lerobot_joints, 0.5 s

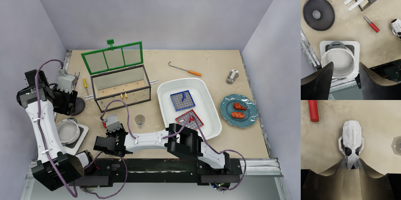R joints 83 131 99 -37 44 51, 157 167 32, 72 16 -68, 34 -93 14, 25. L joints 24 68 74 -75 19 41, 216 369 220, 45 -14 -88, -33 -94 -1, 46. Camera -150 22 976, 47 0 -88, -1 -100 0
{"right_j1.pos": 82.9, "right_j2.pos": 131.1, "right_j3.pos": 98.9, "right_j4.pos": -37.0, "right_j5.pos": 44.0, "right_j6.pos": 50.9, "right_grip.pos": 28, "left_j1.pos": 24.4, "left_j2.pos": 68.5, "left_j3.pos": 74.4, "left_j4.pos": -74.6, "left_j5.pos": 18.5, "left_j6.pos": 40.6, "left_grip.pos": 52}

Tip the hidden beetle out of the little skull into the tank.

{"right_j1.pos": 83.1, "right_j2.pos": 131.9, "right_j3.pos": 98.0, "right_j4.pos": -38.5, "right_j5.pos": 46.5, "right_j6.pos": 51.0, "right_grip.pos": 0, "left_j1.pos": 24.4, "left_j2.pos": 68.7, "left_j3.pos": 74.8, "left_j4.pos": -74.8, "left_j5.pos": 19.0, "left_j6.pos": 40.6, "left_grip.pos": 53}
